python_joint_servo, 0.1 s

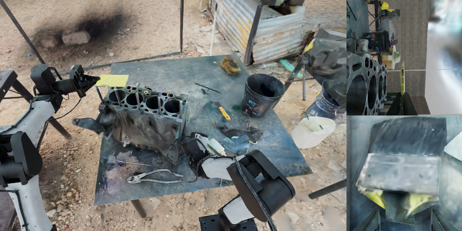R joints 24 85 26 6 26 37, 311 -256 15, 66 -20 -72, -35 -93 -7, 48. L joints -1 128 112 15 76 -90, 547 143 312, 23 -97 0, 2 0 100, 2. Camera -90 -86 799, 63 -9 -77, -14 -99 0
right.servo_j([0.415, 1.483, 0.448, 0.101, 0.462, 0.643])
right.gripper.move(0.048)
left.servo_j([-0.011, 2.231, 1.957, 0.259, 1.332, -1.572])
left.gripper.move(0.002)

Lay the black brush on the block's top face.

right.servo_j([0.322, 1.556, 0.527, 0.138, 0.387, 0.526])
right.gripper.move(0.047)
left.gripper.move(0.000)
